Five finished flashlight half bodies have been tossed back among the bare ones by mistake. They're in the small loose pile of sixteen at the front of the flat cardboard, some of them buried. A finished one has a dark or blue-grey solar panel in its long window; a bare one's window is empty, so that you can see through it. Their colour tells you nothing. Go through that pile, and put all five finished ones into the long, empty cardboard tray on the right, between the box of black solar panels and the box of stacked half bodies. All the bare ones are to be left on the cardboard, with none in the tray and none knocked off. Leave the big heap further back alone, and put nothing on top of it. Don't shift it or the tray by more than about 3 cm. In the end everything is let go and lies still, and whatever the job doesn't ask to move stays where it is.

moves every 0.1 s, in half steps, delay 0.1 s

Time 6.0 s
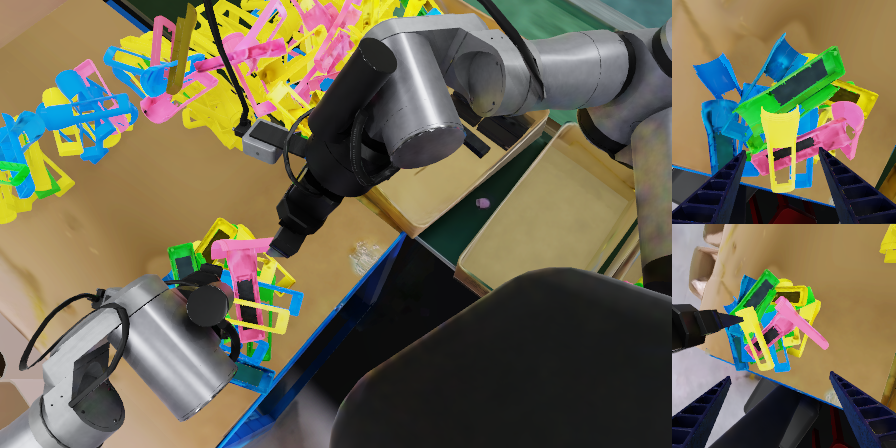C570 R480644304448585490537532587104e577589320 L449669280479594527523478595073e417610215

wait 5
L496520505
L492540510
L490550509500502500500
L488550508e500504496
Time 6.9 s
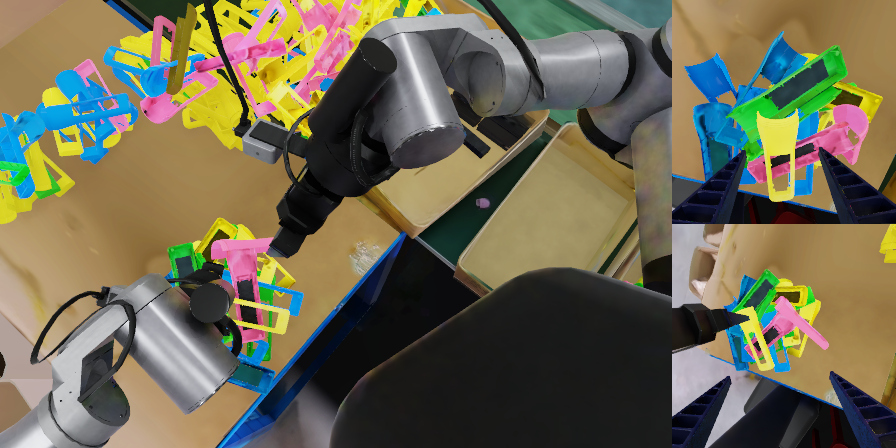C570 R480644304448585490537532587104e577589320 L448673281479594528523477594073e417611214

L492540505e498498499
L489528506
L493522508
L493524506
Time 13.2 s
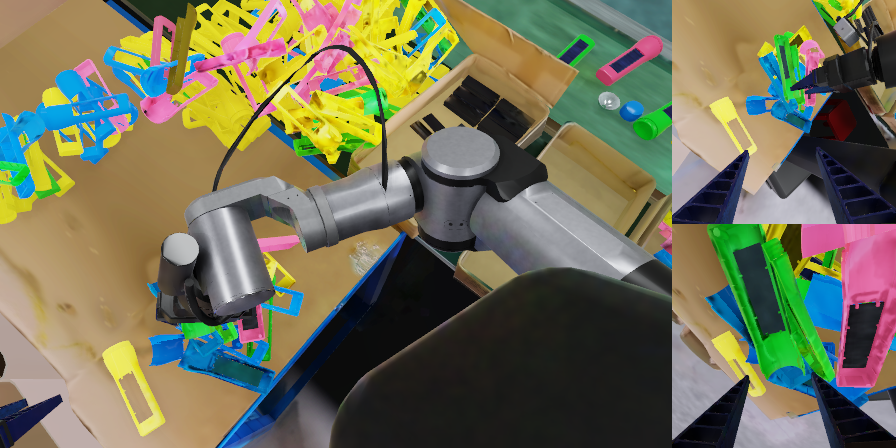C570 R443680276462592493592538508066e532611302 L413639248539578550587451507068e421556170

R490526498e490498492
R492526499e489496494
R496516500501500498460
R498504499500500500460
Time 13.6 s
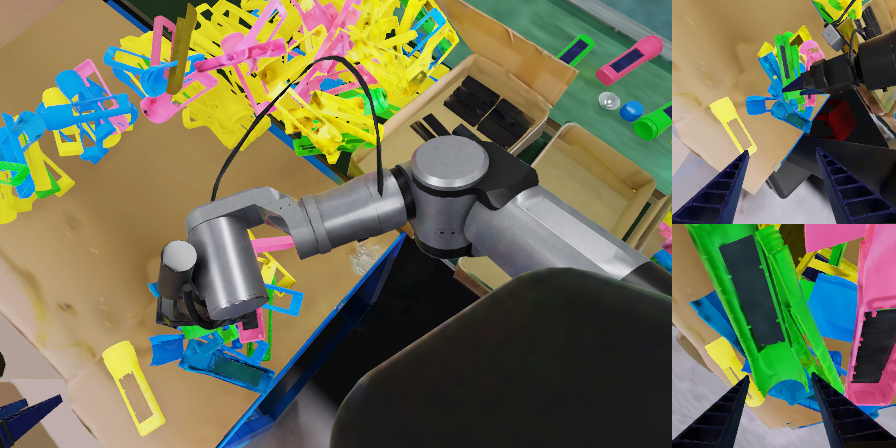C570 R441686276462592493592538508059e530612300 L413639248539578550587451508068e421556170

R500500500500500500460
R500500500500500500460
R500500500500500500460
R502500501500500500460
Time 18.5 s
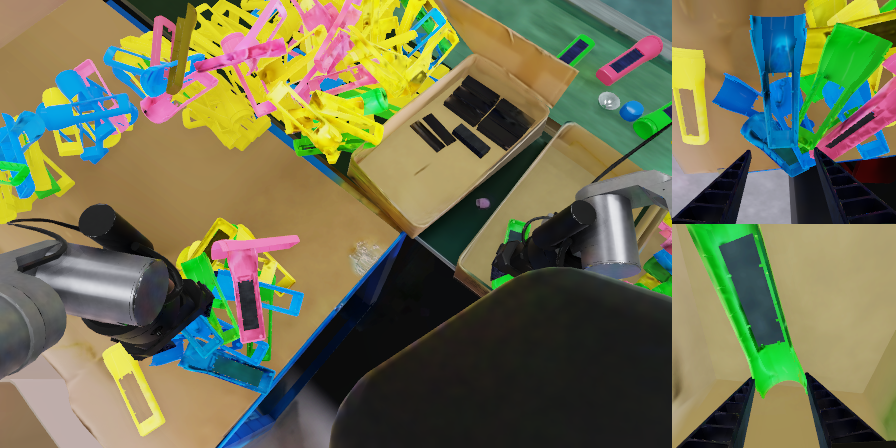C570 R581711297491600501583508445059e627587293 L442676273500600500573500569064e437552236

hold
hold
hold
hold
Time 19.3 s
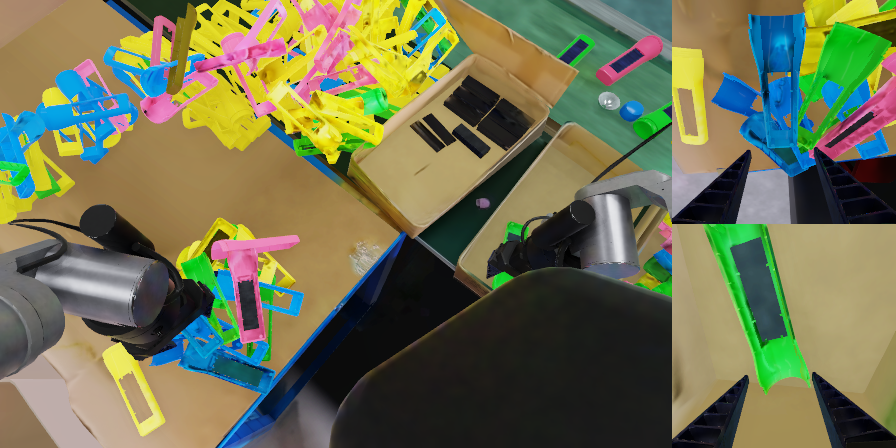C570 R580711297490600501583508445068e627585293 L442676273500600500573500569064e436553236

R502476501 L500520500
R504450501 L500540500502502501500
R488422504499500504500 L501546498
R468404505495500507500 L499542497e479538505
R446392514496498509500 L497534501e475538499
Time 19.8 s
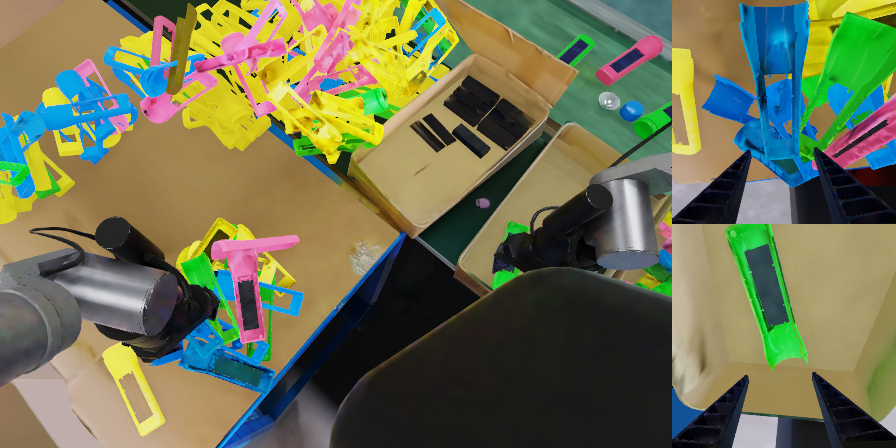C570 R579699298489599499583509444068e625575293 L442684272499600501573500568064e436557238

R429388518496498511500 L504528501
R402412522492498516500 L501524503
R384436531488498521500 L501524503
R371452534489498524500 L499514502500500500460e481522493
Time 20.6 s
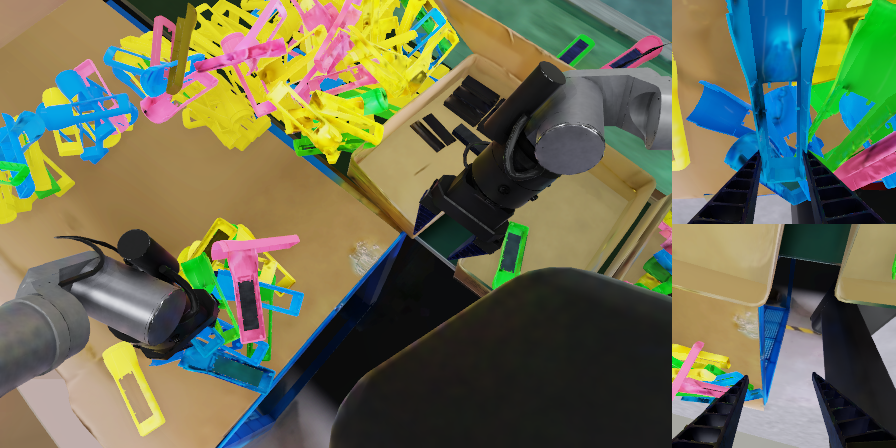C570 R534671306464591482580521444068e619585301 L442691272500600501573500568042e430565237

R367460535487502523500 L495450502500498500460
R379464531488500521500 L455456517499490497490e466502459
R393468528488500519500 L417476528497480497490e456534464
R421478521492500514500 L391514533497472497490
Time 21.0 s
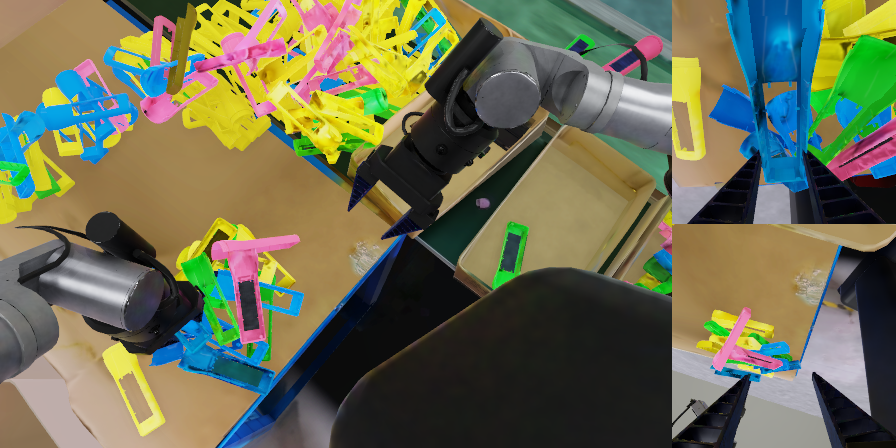C570 R508662313449582474576528442068e606603309 L436683274501600499570500571042e427565233

R446486514495500509500 L384540539497470497490
R476496506 L396548531494472498490
R495500502 L410542528496476499490
R502502501 L442538518498484499490
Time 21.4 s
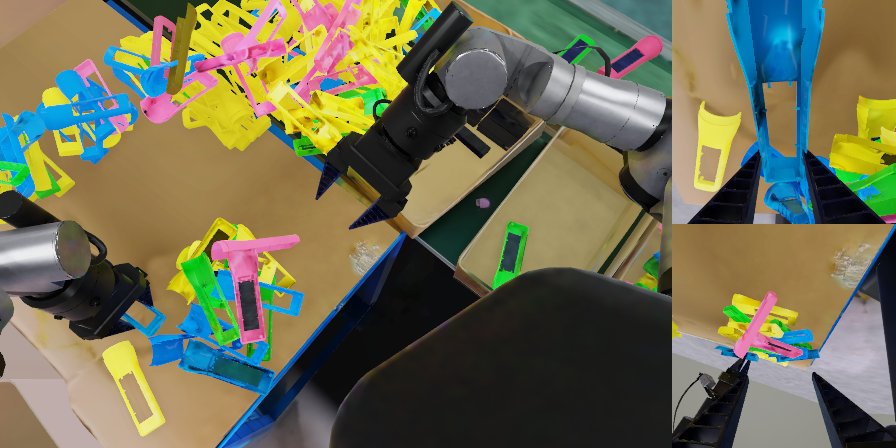C570 R498659315444578471574531441068e598607312 L414690281504600496555502583042e423580234

L464538510499490502490
R503502499 L490536505
R503504499 L497534501e504542501
L499520502501500498518e501530498
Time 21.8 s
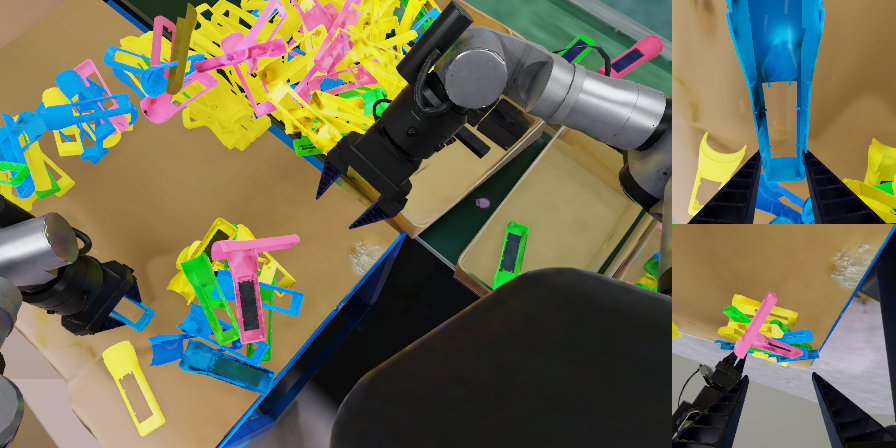C570 R498659315444578471574531441068e598607312 L408697282503600495550503586042e426591238

L504508501501500498518
L499500502500500500515
hold
hold
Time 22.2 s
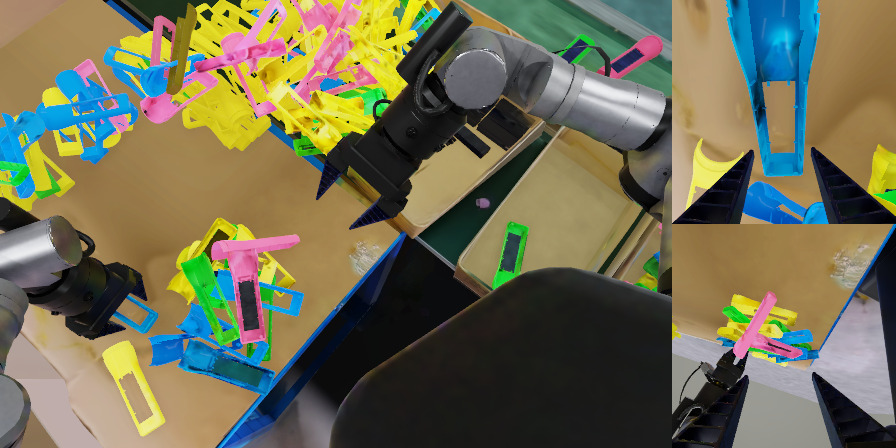C570 R498660315444578471574531441068e598607312 L408700282504600495550502586058e426594237

hold
hold
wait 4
R489512500499510491470 L500476500
R477524500499518485470 L497450501
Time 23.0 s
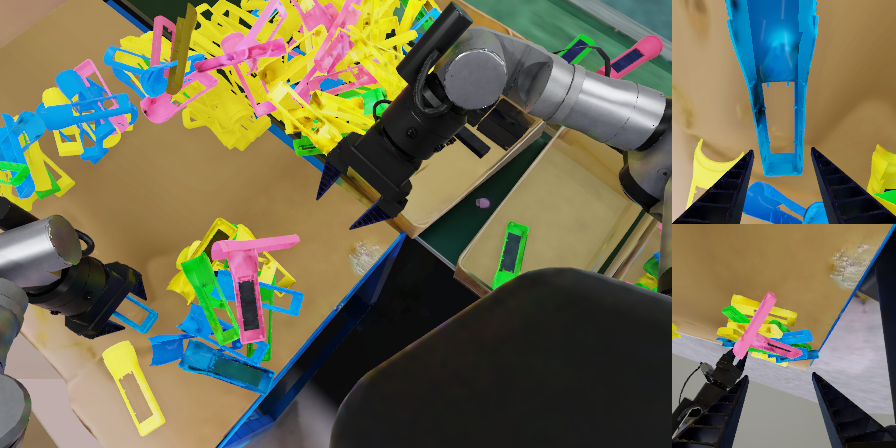C570 R498660315445579472574529439062e596607312 L408699282504600495550502586058e425593236

R455538494500526477482 L498422484513514494500
R444552496501536470500 L503410463522528487500
R434556492503540469500 L511402444530536484500
R434560492506544468500 L518400443536542484500
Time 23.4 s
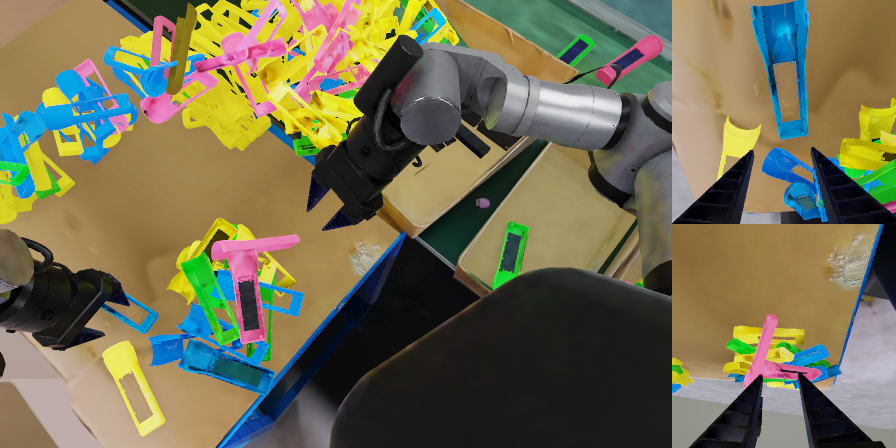C570 R489670315456588484561515422039e586609315 L408683277510599505561490579058e417579222

R439558492508542473500 L514400435540542485500
R442554495509540476500 L516402435541542488500
R456540496506530483500 L513400437544540491500
R469526497506520489500 L514400435546540492500
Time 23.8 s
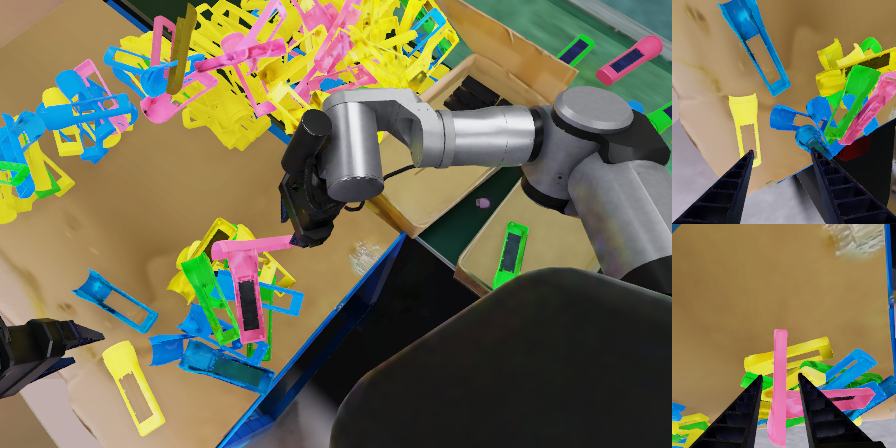C570 R477682314472596500536510407039e567612316 L410662263525593528580464548058e412569191

R486514503505510493500 L511410438541534494500
R494502500 L508418441537528497500
Re501508496 L507440458530520501500
Re501508496 L503460469519512501500
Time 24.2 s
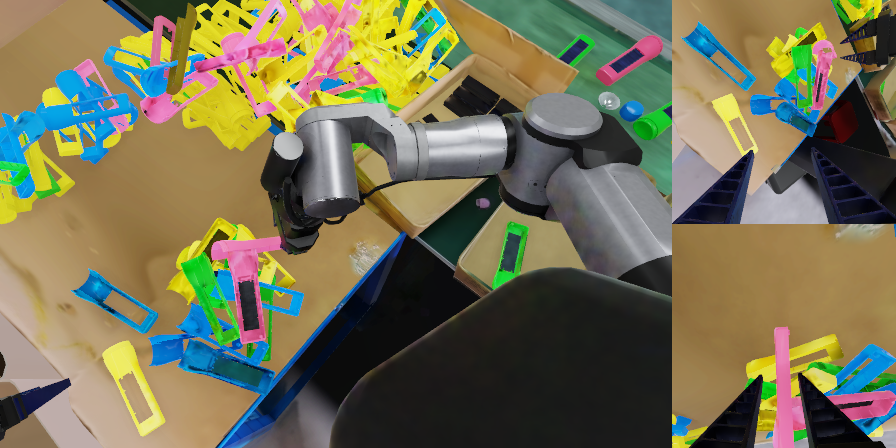C570 R474685314476597504530511405039e560613314 L412643251537580547587452514058e417566169

R496498499 L505480487509508499500
R498498499 L499494497
hold
hold
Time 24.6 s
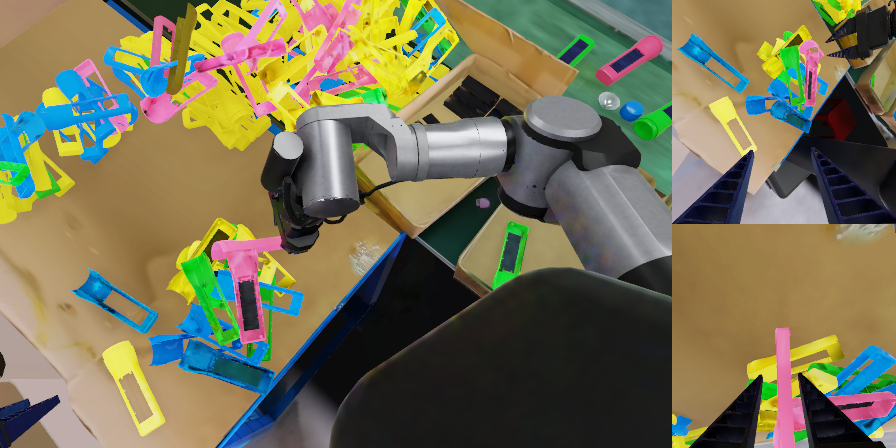C570 R474685314476597504530511405039e560614314 L412640248539577550587451507058e419566164

hold
R494518500
R490538498
R491548496497500501500
R493548497
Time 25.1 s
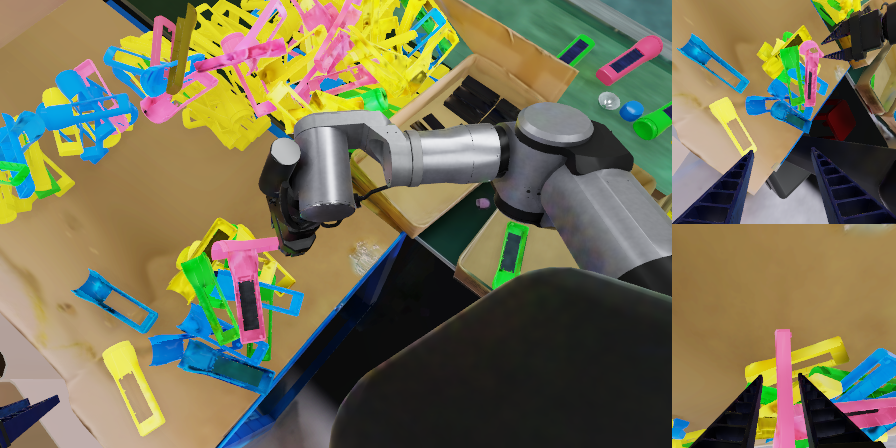C570 R472689314475597503530511405039e559616313 L412639248539577550587451507058e419566164

R496538500
R496530500
R495526502
R496526500
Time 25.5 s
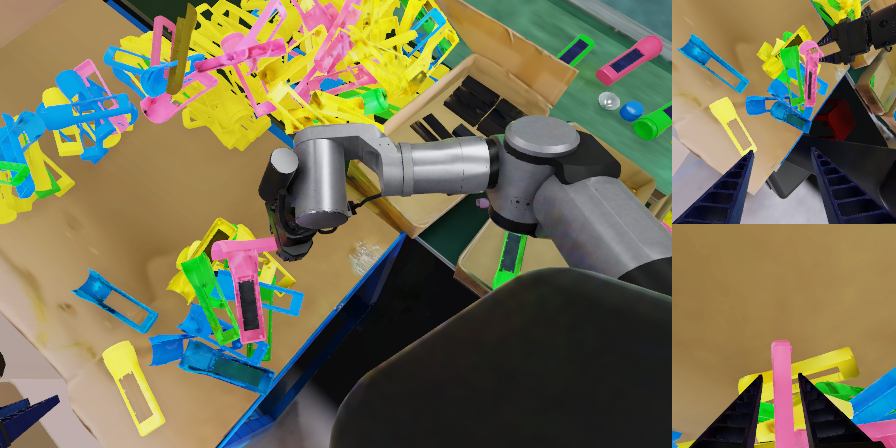C570 R471696314475597503530511405039e557619311 L412639248539577550587451507058e419566164

R499516502501502498461
R502508501501502498461
R502502501500500500476
R502502501500500500486
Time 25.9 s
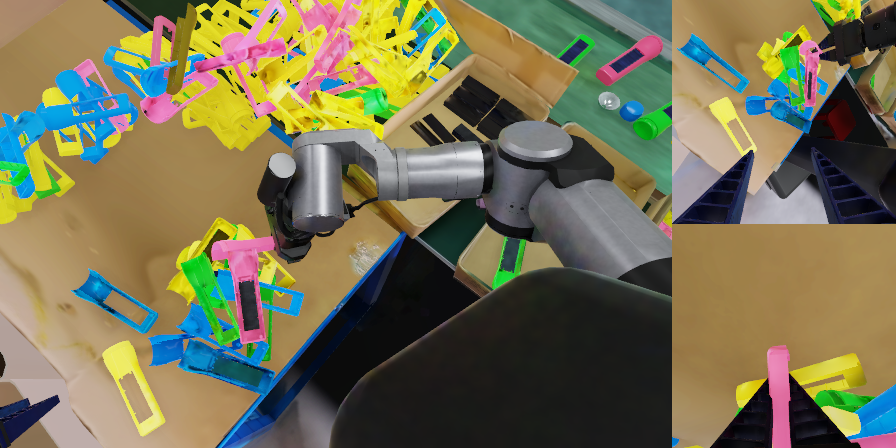C570 R470699314475597503529511405015e556620310 L412639248539577550587451507058e419566164

R500502500500500500486
R501502498500500500486
R505482508
R509462516
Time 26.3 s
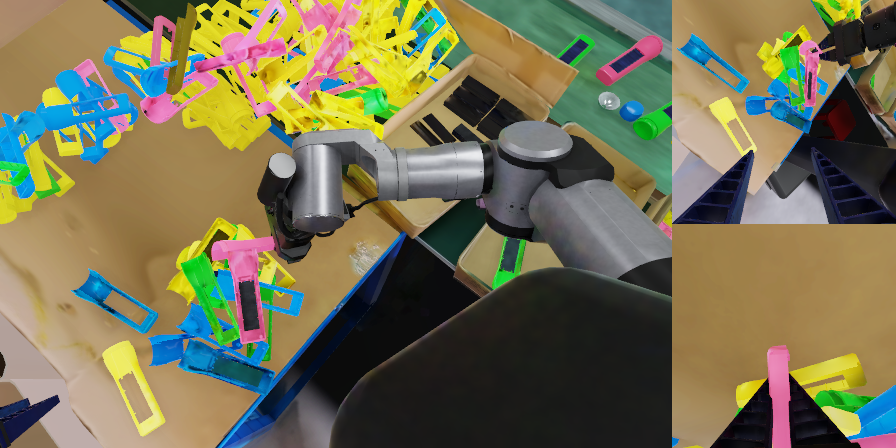C570 R471699314475597503529510405015e556619310 L412639248539577550587451507058e419566164

R512440519501502496490
R516430515501502492490
R549434519502506473490e481466512
R581444522504512455490e463460507
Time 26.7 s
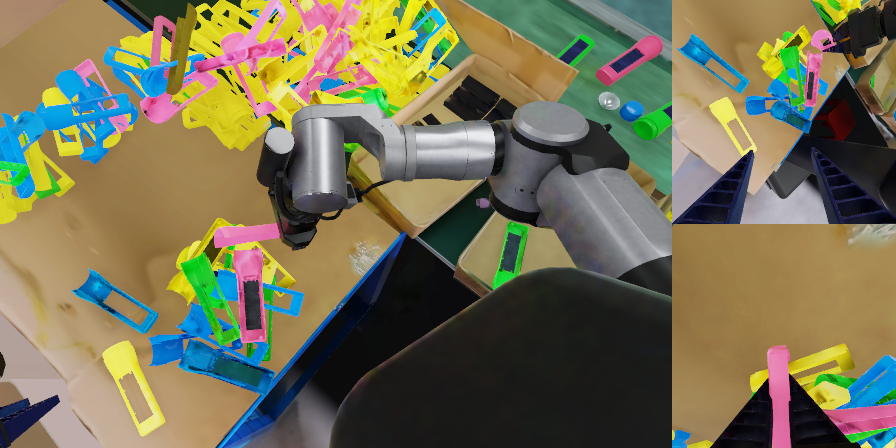C570 R476688318483599504528508405015e557614313 L412639248539577550587451507058e419566164

R583482519506514451490
R578516521507512453490
R575546516506510457490
R569558516507510460490
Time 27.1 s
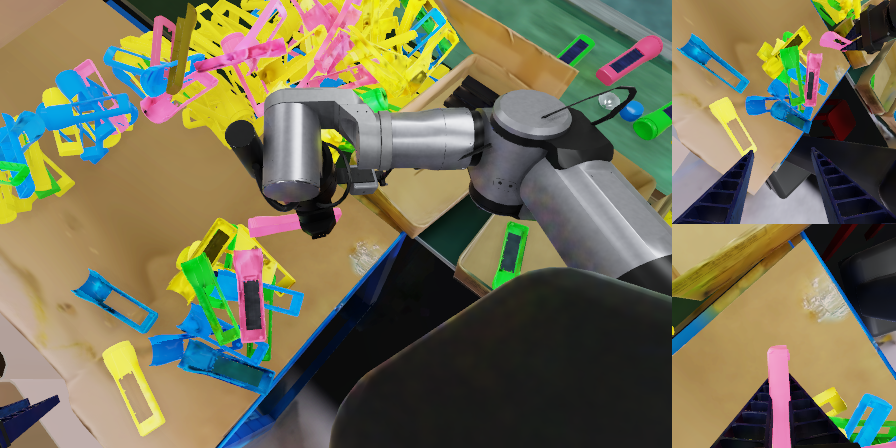C570 R494686322518598507522504402015e549610312 L412639248539577550587451507058e419566164

R547554511506508472490
R525542507503504486490e478500490
R511538504e487498495
R505534504
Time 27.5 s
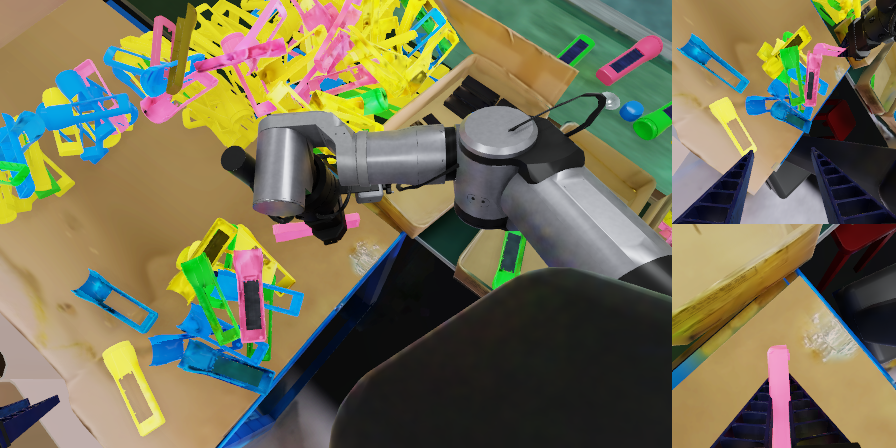C570 R502697323534594509518503402015e543612309 L412639248539577550587451507058e419566164

R500518500500500500522
R500506500500500500522
R497500501500500500516
hold
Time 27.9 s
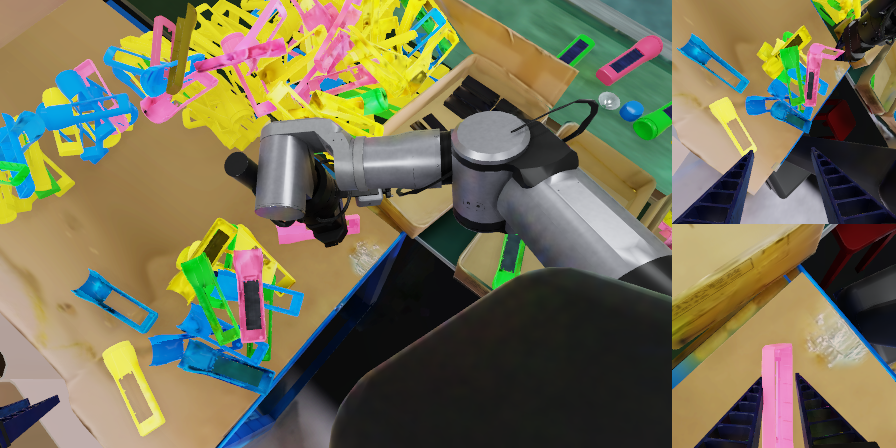C570 R503700324535593509517503402034e542612308 L412639248539577550587451507058e419566164

hold
hold
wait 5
R493476497
R482452495
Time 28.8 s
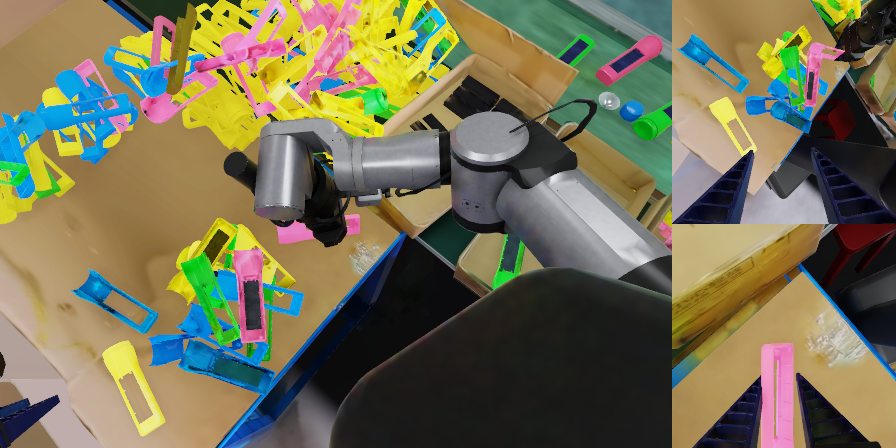C570 R502699324535593509518503402035e542612308 L412639248539577550587451507058e419566164

R467428485494484504528
R461416474487468506528
R451428464484456509515
R448446461481448510500e481456504
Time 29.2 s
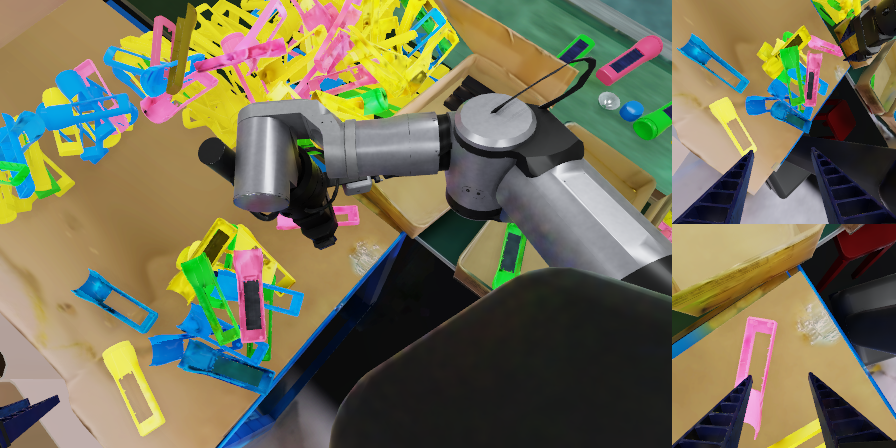C570 R495685319531595508534497406061e540605310 L412639248539577550587451507058e419566164

R450456457481446510500e479458498
R450460464486446510500
R449466459486444510500
R446468456485444511500
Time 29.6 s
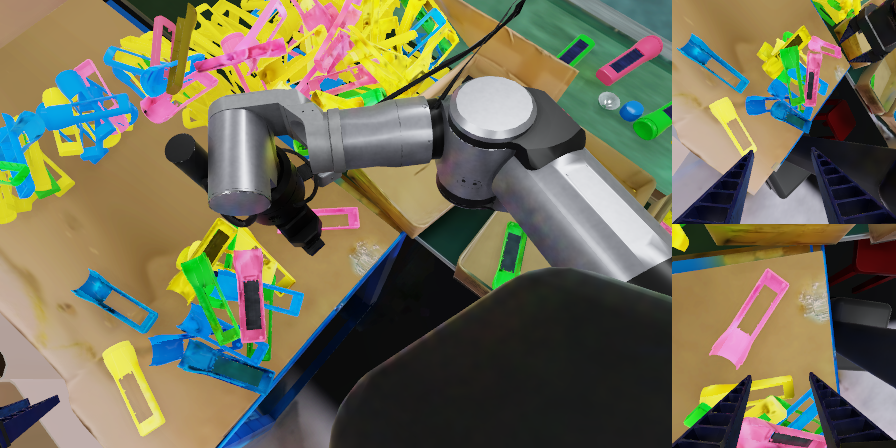C570 R485676311521598506569489429062e536599309 L412639248539577550587451507058e419566164

R448476457485446511500
R448486457487446512500
R450496457489444511500e474486484
R450502457491444512500e473490481
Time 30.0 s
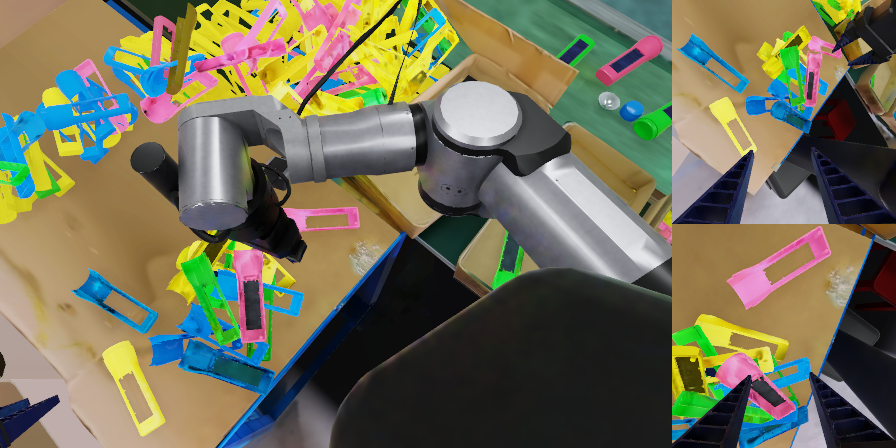C570 R473672301511599502593491466062e530597306 L412639248539577550587451507058e419566164

R456506464496448511500
R458508465496454511500
R467506475496466509500
R479502483498478506500
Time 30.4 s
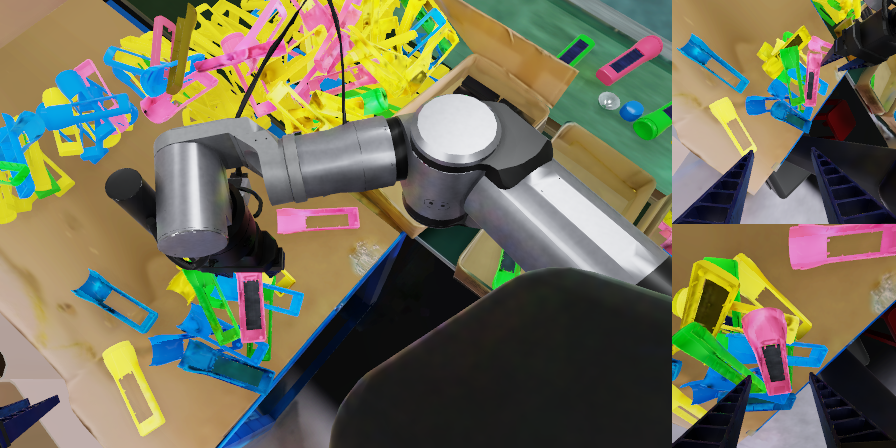C570 R464673293502600500600498503062e526596302 L412639248539577550587451507058e419566164

R489500494499490502500
R496500499
hold
hold
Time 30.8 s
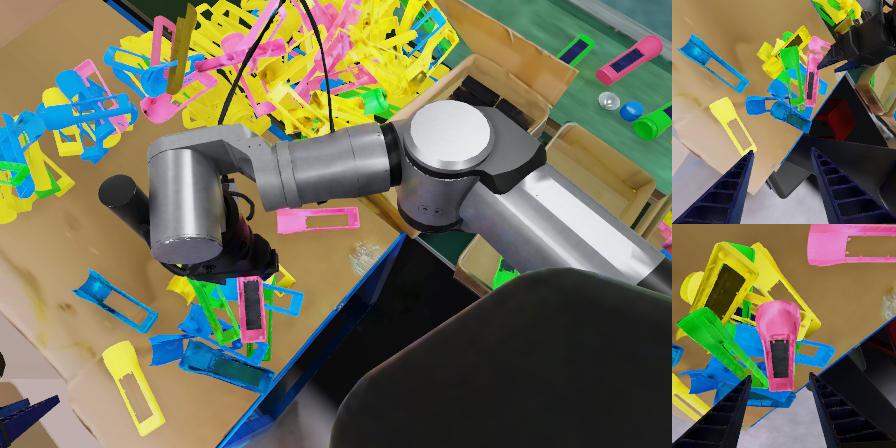C570 R462674292500600500600500510062e524597301 L412639248539577550587451507058e419566164

hold
R500520500
R500542500
R504552501
R504548501500502500500
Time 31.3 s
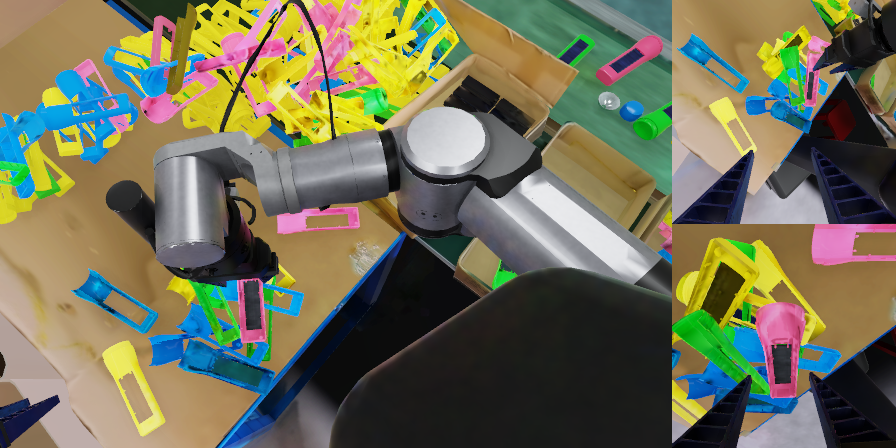C570 R461679292500600500600500510062e524599300 L412639248539577550587451507058e419566164

R502538501
R503532499
R503528499
R504526501
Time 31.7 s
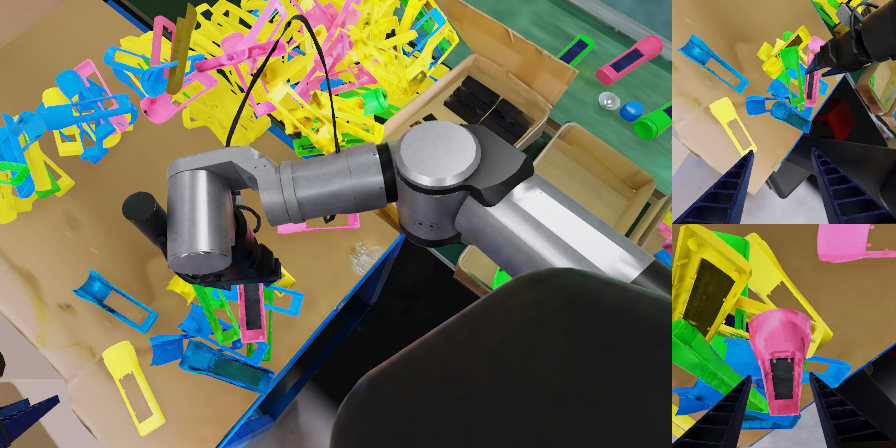C570 R461686292499600500600501509062e524603299 L412639248539577550587451507058e419566164

R502516501498500499460
R502506501498500499460
R503502499500500500460
R501502498500500500460
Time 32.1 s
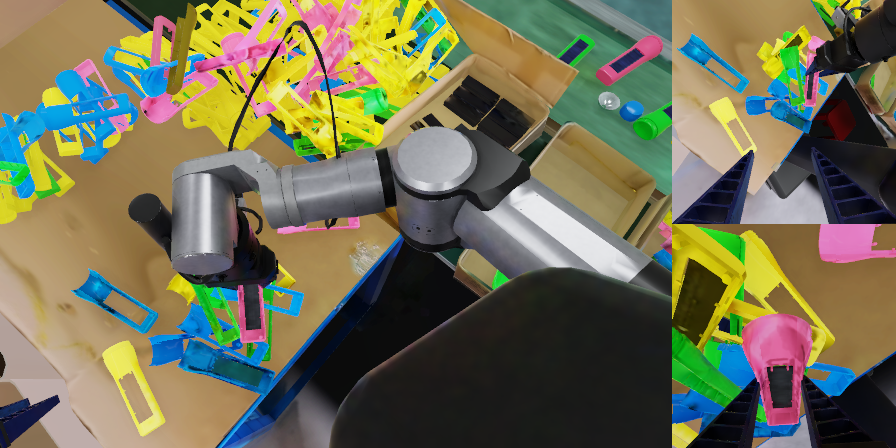C570 R462689292499600499600501509042e524604299 L412639248539577550587451507058e419566164

R501502498500502500460
R502502501501502498460
R504478501
R505454504
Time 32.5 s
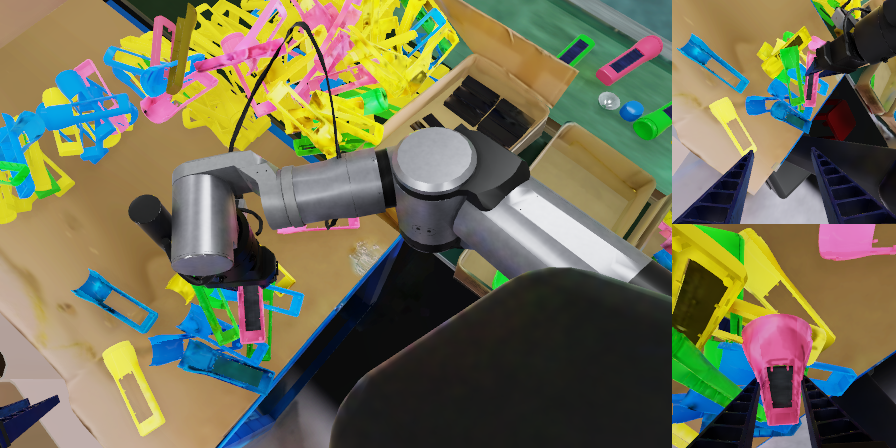C570 R462688292500600499600500509042e525604300 L412639248539577550587451507058e419566164

R528444528499502502490
R554448548497504501490
R571456561497506501490
R573462560497506501490
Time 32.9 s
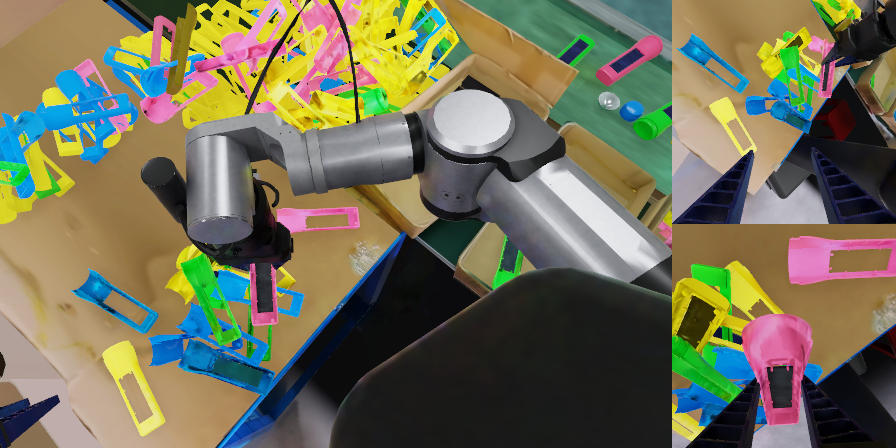C570 R470678300500600499600501507042e533599307 L412639248539577550587451507058e419566164

R559474548
R539482532498502499490
R517490511
R505496504
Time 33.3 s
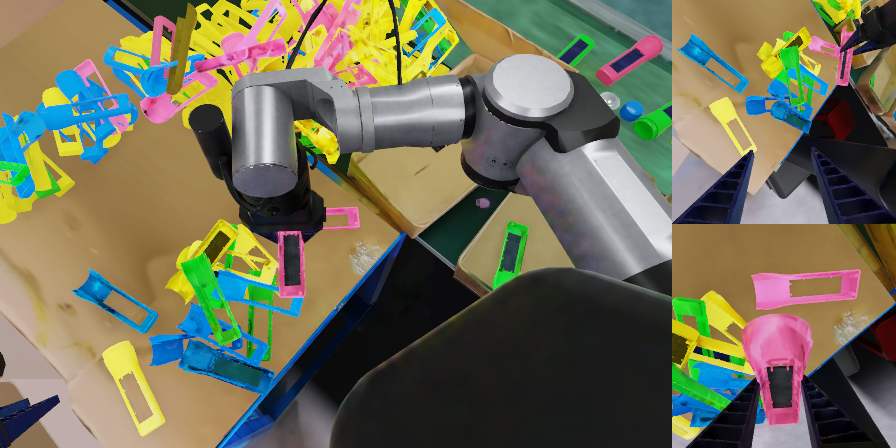C570 R481673309500600498600500504042e544596314 L412639248539577550587451507058e419566164

hold
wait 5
R521498512497502501490 L512514513497496503505
R541496526 L526528527492494505505
R571494550497506501490 L549546546486494510500
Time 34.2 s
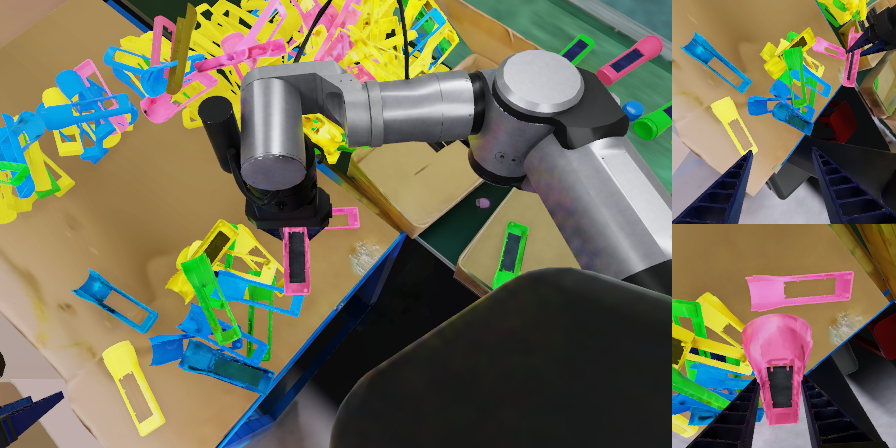C570 R484672310499600496600501503042e548596316 L413642250537579549587453511062e419566165

R589492559495506502490 L561560560484492513500
R604492574495508502490 L576568570482492514500
R610494576493508502490 L579574573479490516500
R617496570493510502490 L582576576480492518500
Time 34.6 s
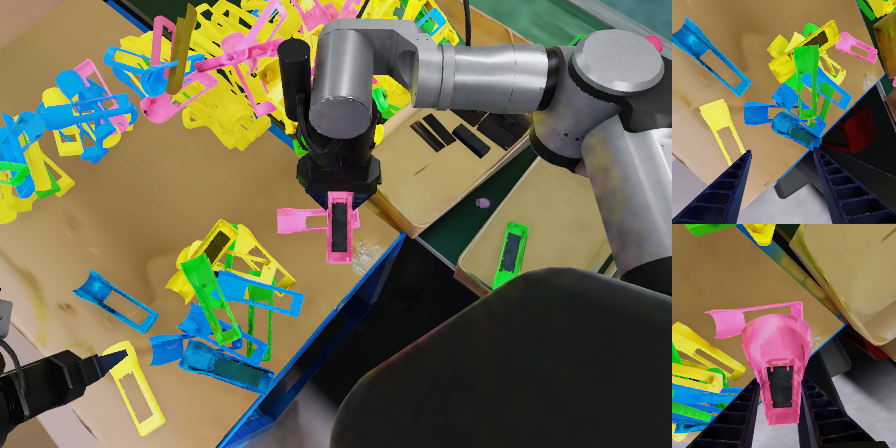C570 R503671324498600493600502500042e567594320 L425655263524588540590464525063e415566178

R620498561493510502490e601500493 L581578574480490518500
R630502530495510502490e613500483 L573570566484490515500
R636508503493510502490 L563562558485492516500
R637510484493508502490 L543546544489494513500e531500610
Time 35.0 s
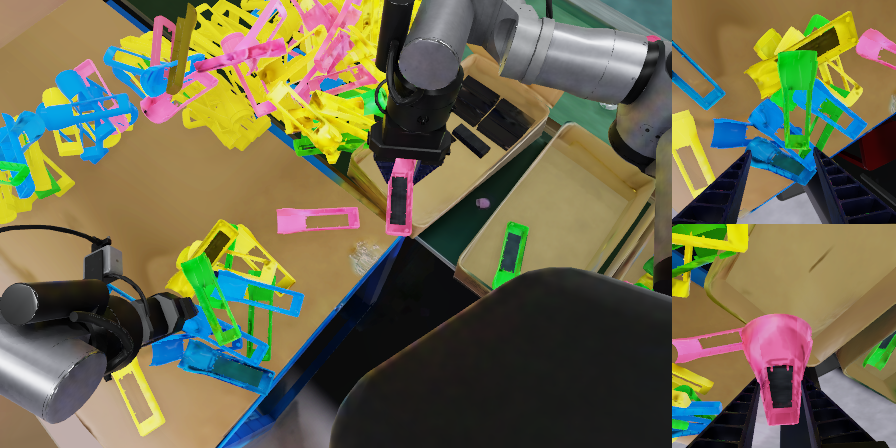C570 R530671333496599488600503493042e589592318 L440671278509595529591480537063e413568206

R636512475494508500490 L530530533493496508500e530498578
R635514470494508500490 L508514518498496506500
R635514470494508500490 L500504504
R635522470494508500490
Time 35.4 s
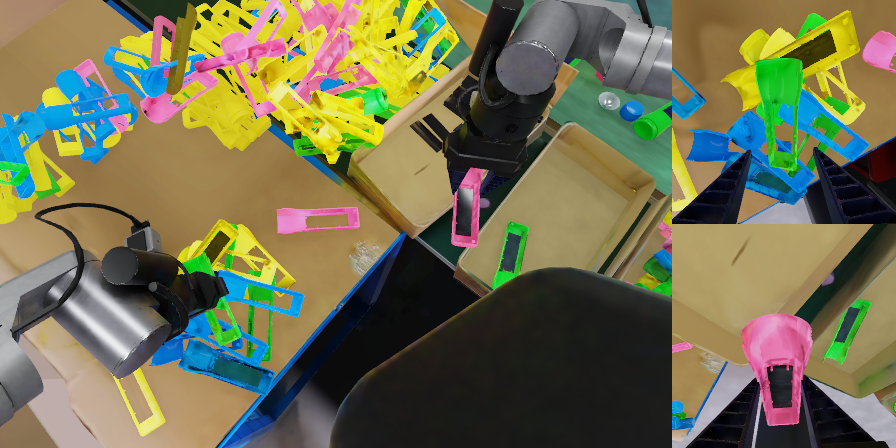C570 R558673328494598483599504487042e611584308 L446676284503597525590487541063e418568221

R635530472494508500490
R628554472493510497490
R619576475493510497490
R605594476494508498490
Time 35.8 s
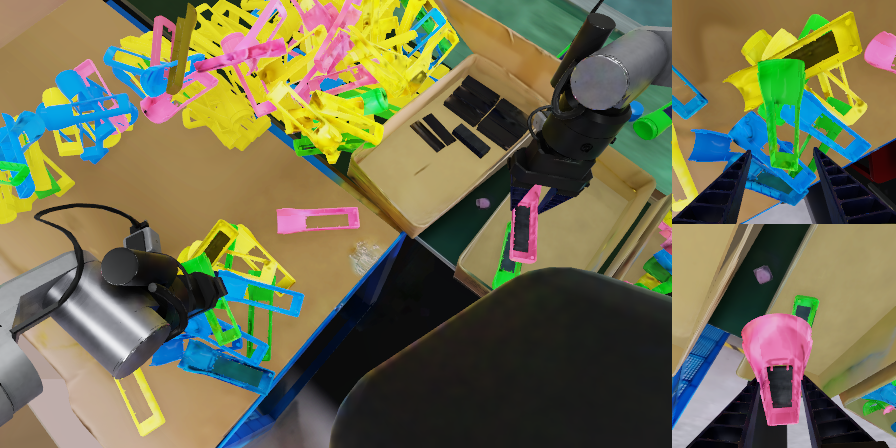C570 R583681323492597479598505483042e621576299 L445676283503597525590487541063e418568221

R600600480495508496490
R580592481494506498490e513562494
R567578487496506499490e512562490
R541558494
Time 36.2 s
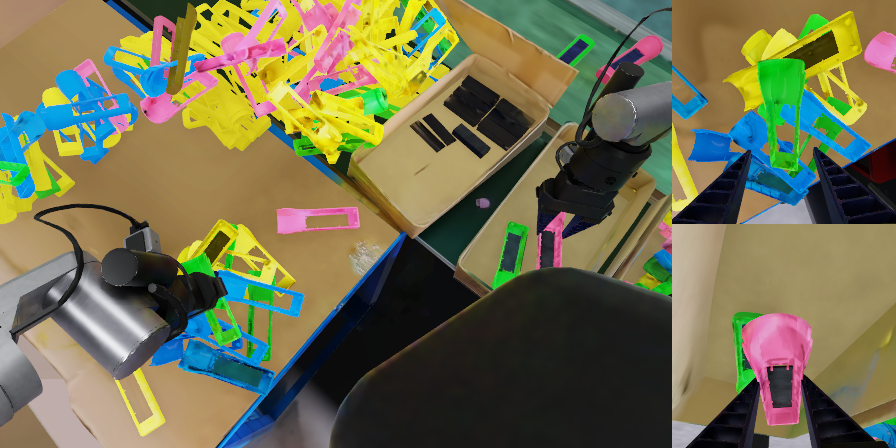C570 R601700319492597476598503479042e623585298 L445676283503597525590487541063e418568221

R522544498
R508538501
R506536500
R504522501500502500518
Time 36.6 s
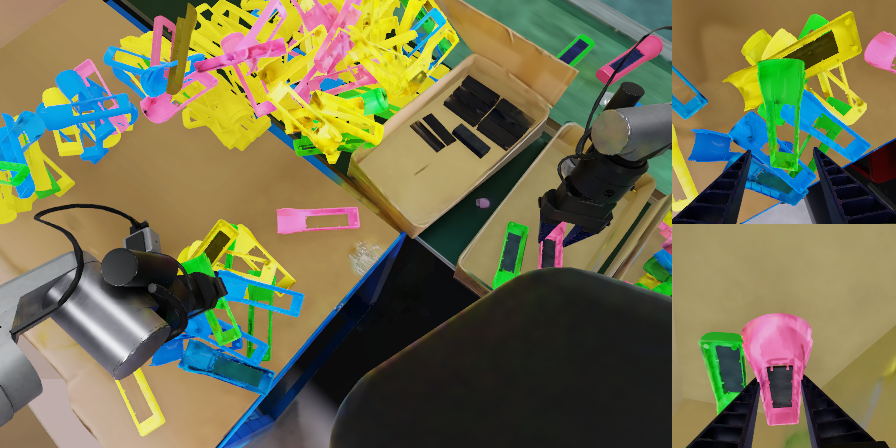C570 R605710318491597476597503477042e623593297 L445676283503597525590487541063e418568221

R503506503500502500518
R503500503501500498515
hold
hold
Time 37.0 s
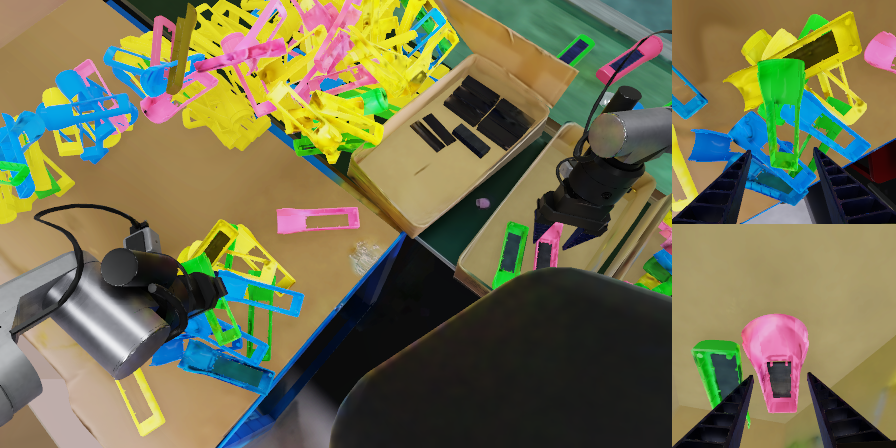C570 R605711318491597476597503477058e623595297 L445676283503597525590487541063e418568221

hold
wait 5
R502476505 L503520503
R502450511 L506540507499500497500
R470426510500500504500 L507550505
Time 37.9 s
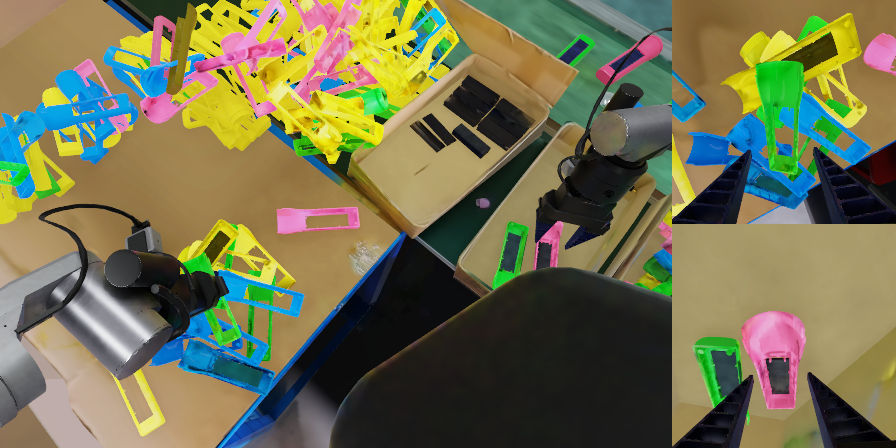C570 R606708319492597476597502477058e623592297 L446679284503597525590486541063e418570222

R436414506498500510500 L502548507
R408410499497500514500 L500540506
R393410495499500515500 L499532504
R381416493498500516500 L500526506
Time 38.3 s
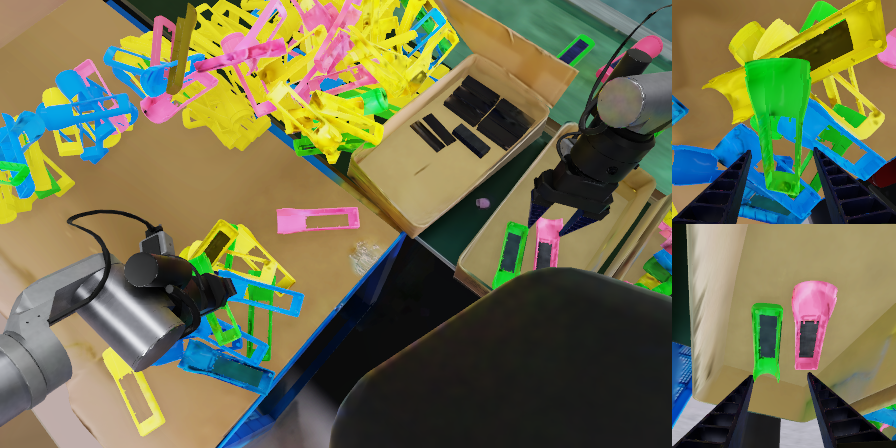C570 R593691320485596475597508475058e623581297 L447687286504597525590486541063e419575227

R374424493497500518500 L500526504
R367440494499500519500 L499516502500500500460
R363450495499500519500 L500508500500500500460
R358460491497498520500e486552520 L500502500500500500460
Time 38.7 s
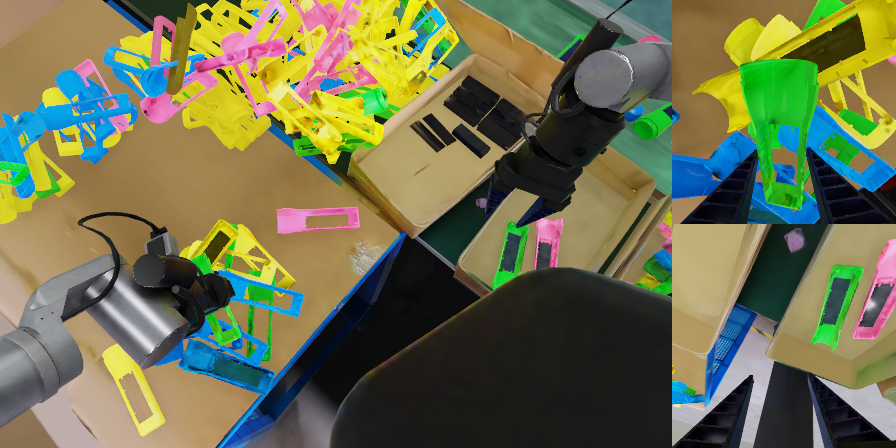C570 R570678319475593474595518473058e622577298 L447691286504597525590486541049e420577228

R358462491498498521500e480564524 L500502500500500500460
R357462493498500521500 L498478499497500501460
R359462493497500520500 L496454499497500501460
R359464493498500521500 L462440505495516507490e492476476
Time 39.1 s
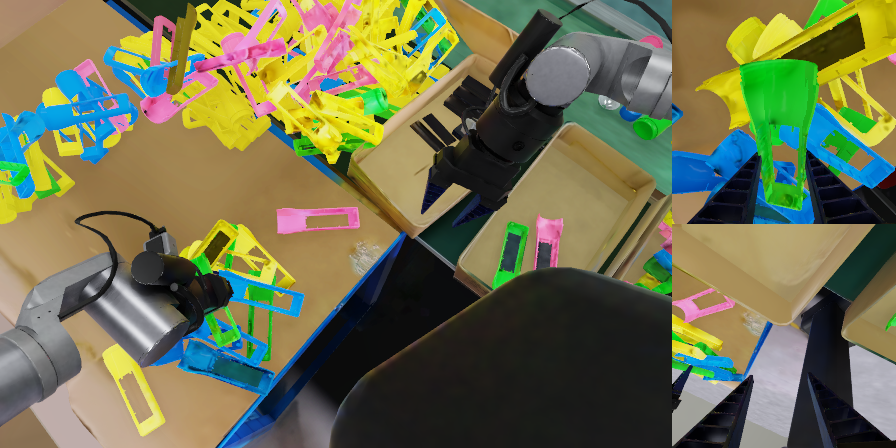C570 R537669317460587472591532472058e616590305 L446688286504597524590487541042e420576228

R361464494499502519500 L429440501489530511490e491482477
R370468493498502516500 L395472505484538513490
R381470493498500516500e432550526 L378504507480546514490
R413478497498500512500e449540517 L382528502479542511490
